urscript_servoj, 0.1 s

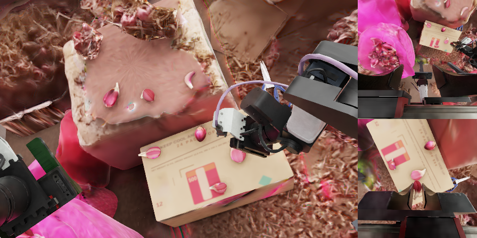R joints 22 117 33 36 -20 -22, 319 -49 240, 46 56 -69, 78 -62 1, 24. L joints 11 85 109 -86 4 9, 276 279 623, 48 2 -88, 3 -100 -1, 87. Camera 2 3 1114, 49 6 -87, -46 -83 -31
servoj([0.3885, 2.0334, 0.5819, 0.6275, -0.3547, -0.3758]) # right
rq_move(186) # right
servoj([0.1960, 1.4889, 1.9102, -1.5029, 0.0746, 0.1569]) # left
rq_move(0) # left

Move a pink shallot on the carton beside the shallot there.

servoj([0.3943, 2.1109, 0.5980, 0.6697, -0.3507, -0.3677]) # right
rq_move(204) # right
